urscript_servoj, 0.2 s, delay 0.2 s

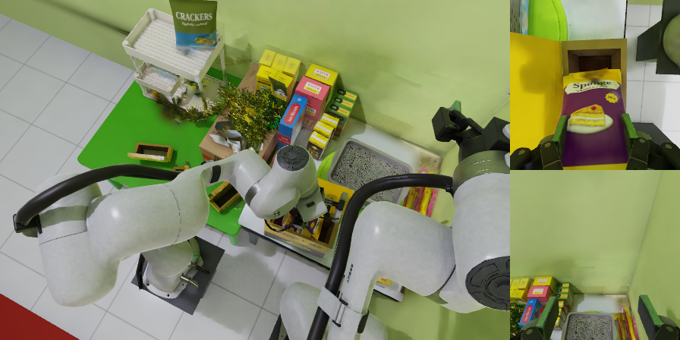R joints 0 -61 -4 -130 0 134 -2, 370 -290 741, 91 0 -42, 0 -100 0, 91. L joints -24 -27 -27 -152 -29 136 58, 253 -100 236, 2 -24 -97, -100 -7 0, 65. Camera -68 -78 1239, 35 17 -92, 43 -90 0
servoj([0.0087, -1.0712, -0.0765, -2.2676, -0.0040, 2.3358, -0.0304]) # right
rq_move(0) # right
servoj([-0.4196, -0.4749, -0.4750, -2.6613, -0.5112, 2.3704, 1.0073]) # left
rq_move(73) # left

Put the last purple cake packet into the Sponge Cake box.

servoj([-0.4190, -0.4434, -0.4878, -2.6780, -0.5214, 2.4160, 1.0144]) # left
rq_move(74) # left
